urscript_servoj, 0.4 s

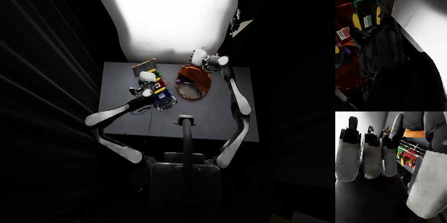R joints -3 -86 118 -124 49 16, 638 -148 215, 7 -6 -100, -51 -86 2, 28, tips 31 102 75, 33 47 80, 25 75 10, 40 75 -2, 55 74 -17. L joints 0 -58 42 64 71 -1, 440 190 210, 8 -38 -92, 98 20 1, 43, tips 33 -108 71, 35 -40 73, 16 -73 11, 30 -72 -4, 44 -72 -18. Camera -34 59 1192, 31 0 -95, 5 -100 2
servoj([-0.0560, -1.4968, 2.0650, -2.1595, 0.8551, 0.2789]) # right
rq_move(179) # right
set_thumb([0.031, 0.102, 0.075]) # right
set_index([0.033, 0.047, 0.080]) # right
set_middle([0.025, 0.075, 0.010]) # right
set_ring([0.040, 0.075, -0.002]) # right
set_little([0.055, 0.074, -0.017]) # right
servoj([0.0019, -1.0100, 0.7396, 1.1179, 1.2447, -0.0215]) # left
rq_move(141) # left
set_thumb([0.033, -0.108, 0.071]) # left
set_index([0.035, -0.040, 0.073]) # left
set_middle([0.016, -0.073, 0.011]) # left
set_ring([0.030, -0.072, -0.004]) # left
set_little([0.044, -0.072, -0.018]) # left

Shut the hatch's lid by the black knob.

servoj([-0.0046, -1.4700, 2.0210, -2.1150, 1.0193, 0.5667]) # right
rq_move(226) # right
rq_move(127) # left
set_thumb([0.034, -0.108, 0.071]) # left
set_index([0.035, -0.041, 0.073]) # left
